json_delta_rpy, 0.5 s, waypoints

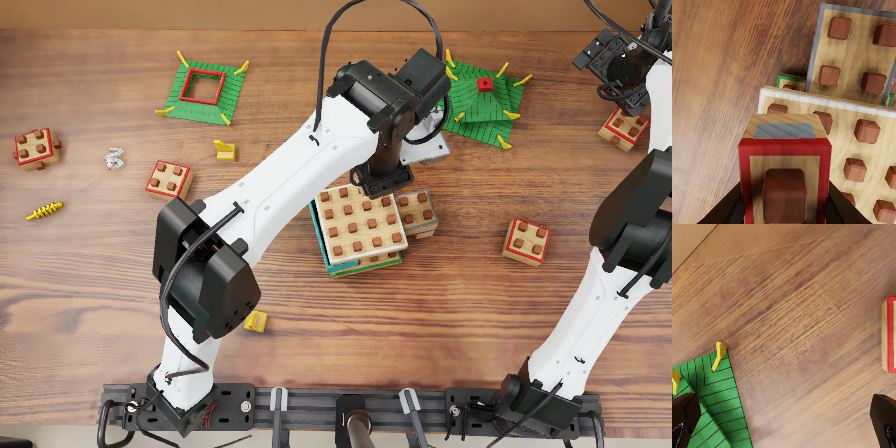R 541 -428 133, 51 -7 -86, -60 -75 -29, 81. L 330 -37 170, 16 -6 -99, -92 -38 -12, 31. Camera -7 14 837, 36 2 -93, 2 -100 -1

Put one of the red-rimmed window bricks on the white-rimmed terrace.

{"right": {"position": {"x": -37.5, "y": -53.9, "z": -16.5}, "rotation": {"roll": -7.9, "pitch": 10.4, "yaw": -0.8}, "grip": 0.87}, "left": {"position": {"x": -20.7, "y": 7.5, "z": -7.7}, "rotation": {"roll": 10.0, "pitch": 1.9, "yaw": -6.1}, "grip": 0.00}}
